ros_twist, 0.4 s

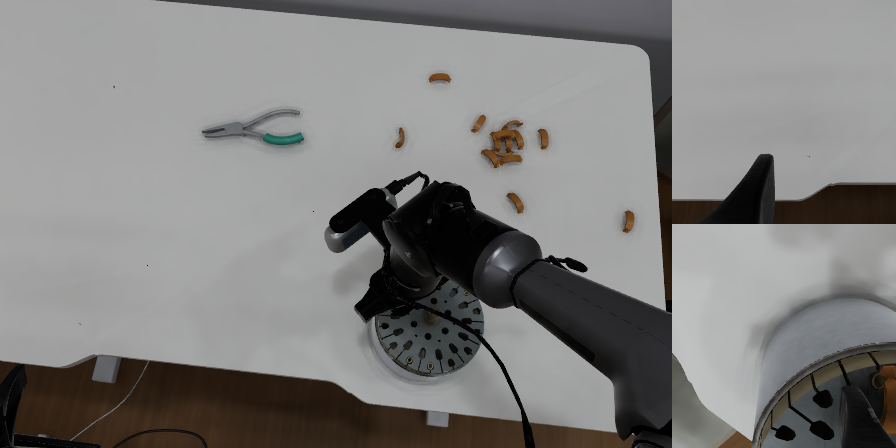R 252 -70 113, -1 -2 -100, 71 -71 1, 28. L 90 322 279, 74 6 -68, 3 -100 -5, 100. Camera 84 -7 787, 33 4 -94, 12 -99 0

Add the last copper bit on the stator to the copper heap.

right_twist: {linear: {x: 0.004, y: -0.002, z: 0.006}, angular: {x: 0.00, y: 0.00, z: 0.00}}
right_gripper: {position: 0.000}
left_twist: {linear: {x: 0.000, y: 0.000, z: 0.000}, angular: {x: 0.00, y: 0.00, z: 0.00}}
left_gripper: {position: 0.100}
